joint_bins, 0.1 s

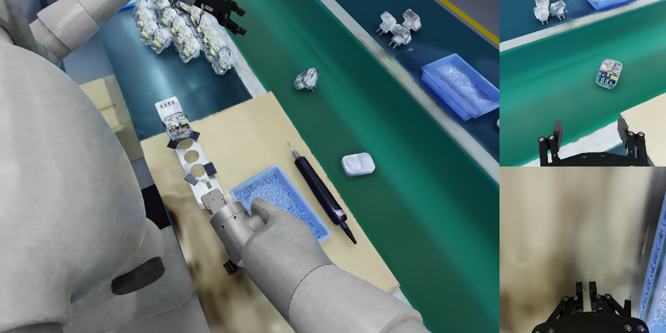R joints 90 29 -136 -122 71 51 -8, 209 -116 12, 1 0 -100, 99 14 1, 8. L joints 8 44 -24 -96 -19 38 -48, 466 435 194, 77 -29 -57, -37 -93 -3, 71. Camera 170 -223 701, 21 42 -88, 90 -44 0

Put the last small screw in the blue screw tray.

126 130 129 128 125 129 129 0 128 128 128 128 128 128 128 255
